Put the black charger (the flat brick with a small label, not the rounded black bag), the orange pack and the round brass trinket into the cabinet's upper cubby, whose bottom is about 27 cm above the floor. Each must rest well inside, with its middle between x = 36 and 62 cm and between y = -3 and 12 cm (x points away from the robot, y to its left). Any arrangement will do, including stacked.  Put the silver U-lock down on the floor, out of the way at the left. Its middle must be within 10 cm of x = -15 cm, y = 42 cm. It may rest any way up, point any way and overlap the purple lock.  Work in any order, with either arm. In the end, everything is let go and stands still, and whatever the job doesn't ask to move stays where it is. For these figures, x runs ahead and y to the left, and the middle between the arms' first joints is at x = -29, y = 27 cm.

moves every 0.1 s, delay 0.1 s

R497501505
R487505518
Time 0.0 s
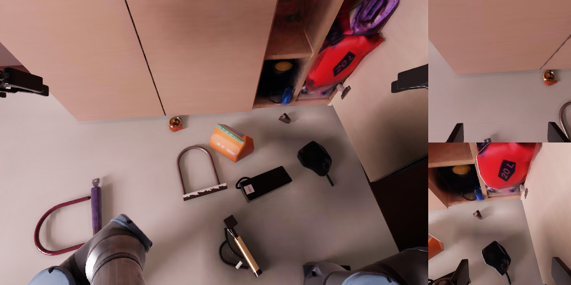C562 R597584326499587549600502499087 L404588326502588547600497501087

R471512537500499500500
R449521559500498499500
R424533579500497499500
R397547593500496499500
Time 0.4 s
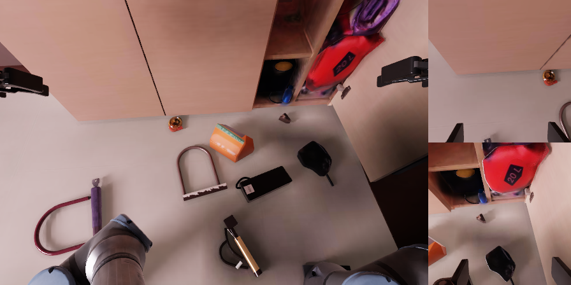C562 R591586333499587549600502500087 L404588326502588547600497501087

R412541575500497499500
R391552577501496499500
R417540554
R392555557501497499500
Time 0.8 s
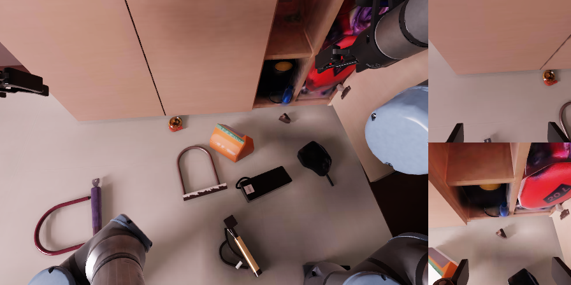C562 R569597353498587549600501503087 L404588326502588547600497501087

R415543541
R385562543502497499500
R410549531502497500500
R381569529503496500500
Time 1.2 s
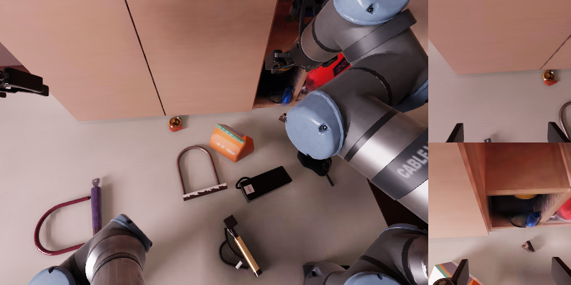C562 R546609364498587549600500505087 L404588326502588547600497501087

R407554519502497500500
R381574513503496500500
R408558507502497500500
R385576498503496500500
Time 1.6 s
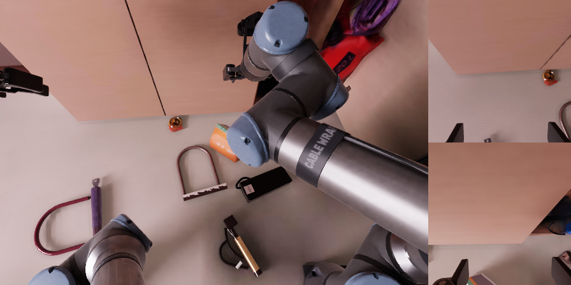C562 R521624370496586551600499508087 L404588326502588547600497501087

R412559496503497500500
R394576486504497500500
R385587475504496501500
R407571477503497501500
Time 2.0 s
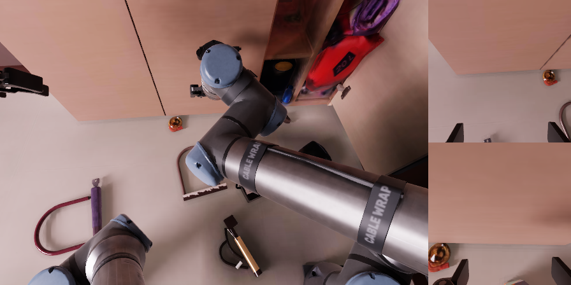C562 R497641369495585553599499511087 L404588326502588547600497501087

R405577468504496501500
R414574464504496501500
R423569463504496501500
R439556468503497501500
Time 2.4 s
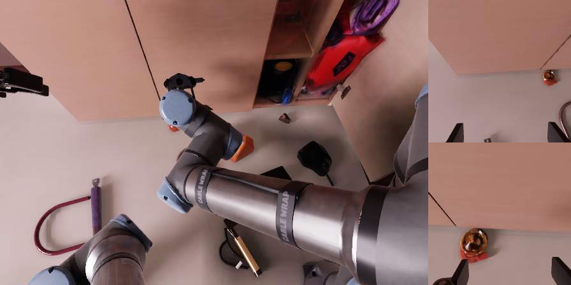C562 R474659362493583555599499514087 L404588326502588547600497501087

R459538478
R475523486
R487512493
R493505497
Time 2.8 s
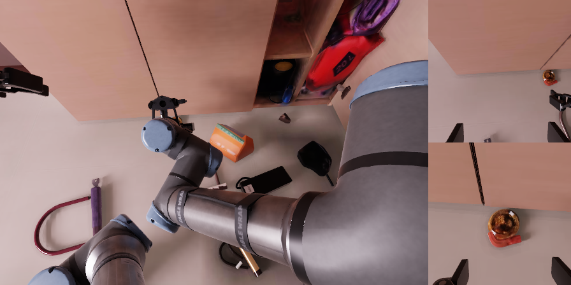C562 R462670355491582556599499516087 L404588326502588547600497501087

R496502499
R497501500
R498500500
hold
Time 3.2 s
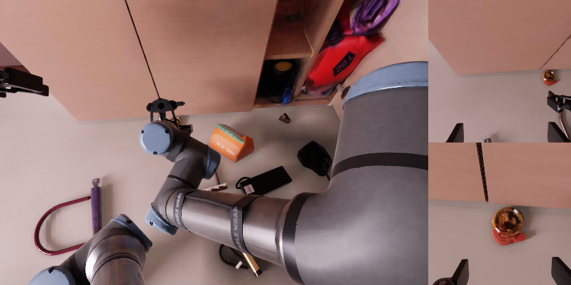C562 R461671355491582556599500516087 L404588326502588547600497501087

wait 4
R501502505
R500504511
R500505516500500500495
R500507520500499500495
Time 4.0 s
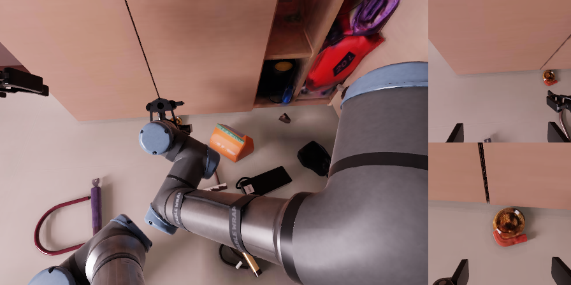C562 R461671356491582557599500516087 L404588326502588547600497501087

R500508521500499500492
R500508522
R499508522500499500494
R499509523500499500494
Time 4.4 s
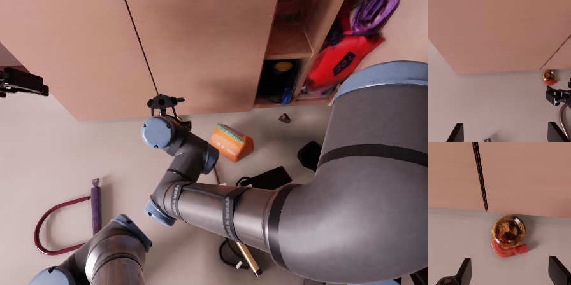C562 R460673360491582557599500517081 L404588326502588547600497501087

R499509522
R499510522
R499511522
R499512521
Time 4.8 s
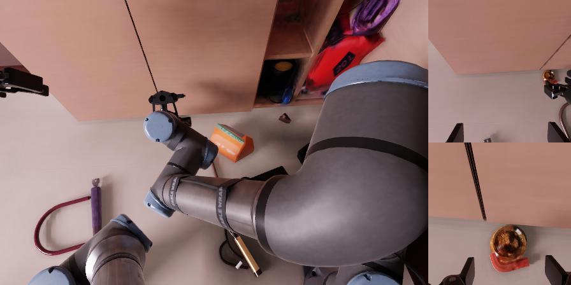C562 R460675366490582557598500517076 L404588326502588547600497501087

R498513521
R498514520
R498515518
R498517517
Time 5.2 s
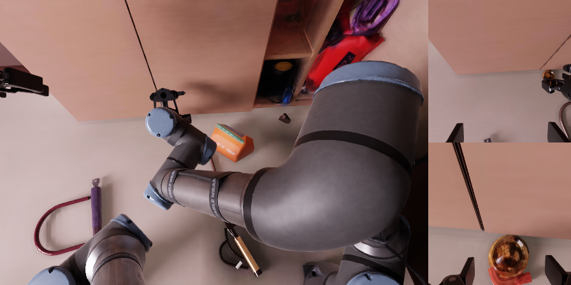C562 R459678371490582557598500517076 L404588326502588547600497501087

R499519514
R499520511
R500519508
R500518505
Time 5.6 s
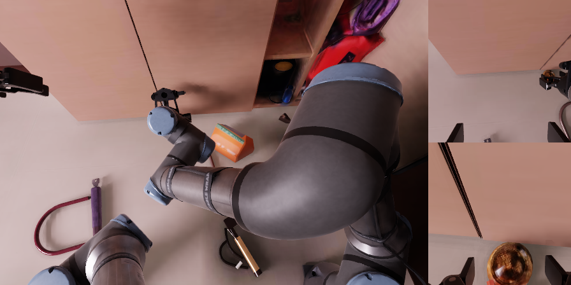C562 R459682374490582557598500517076 L404588326502588547600497501087

R500513503499500500460
R500509502499500500460
R501506501499500500460
R501503501
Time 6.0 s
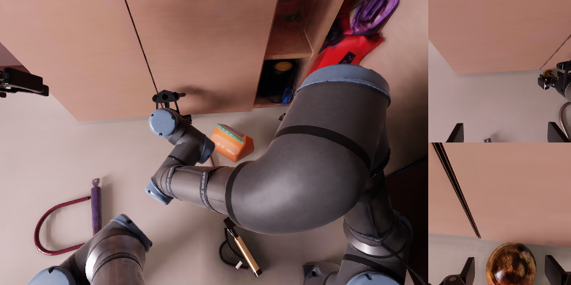C562 R459685375490582556598500517069 L404588326502588547600497501087

R501502501500500500460
R501502500500500500460
R501502500500500500460
R501502500500500500460
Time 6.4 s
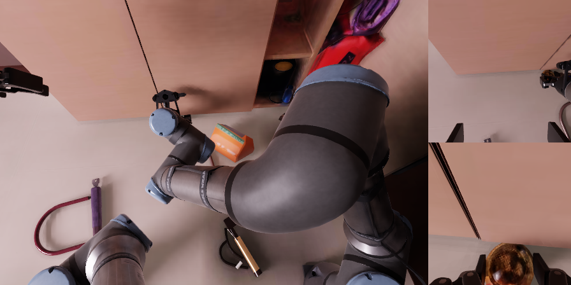C562 R458685375490582556598500517053 L404588326502588547600497501087

R501502499
R501502499
R502502499
R502502499
R502497499
R502493499
R502489496
R502485494
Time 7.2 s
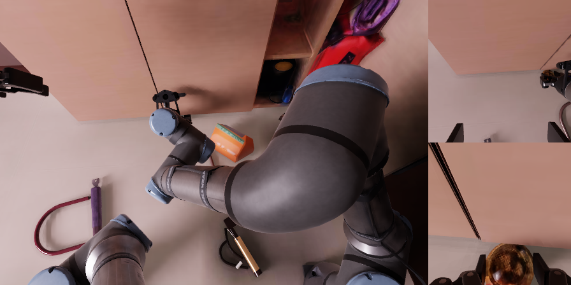C562 R458685375490582556598501517053 L404588326502588547600497501087

R501484491
R501486488
R501489487
R501491486
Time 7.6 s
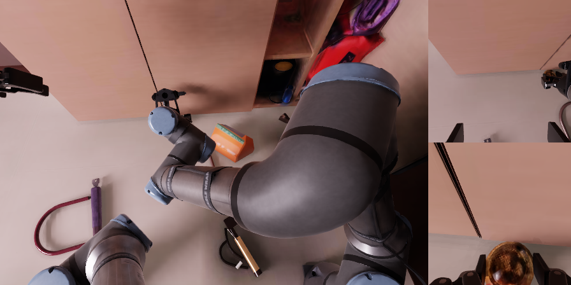C562 R459682374490582556598500517053 L404588326502588547600497501087

R501492487
R501493487
R501493489
R501494489
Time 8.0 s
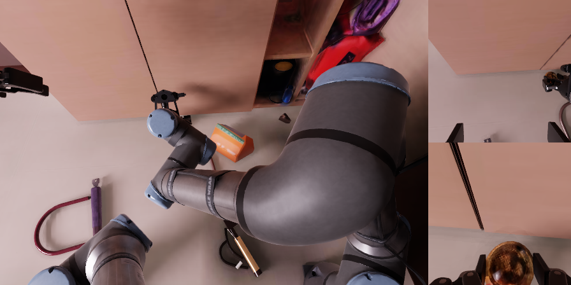C562 R459680371490582556598500517053 L404588326502588547600497501087

R501494490
R501495491
R501495492
R501496492
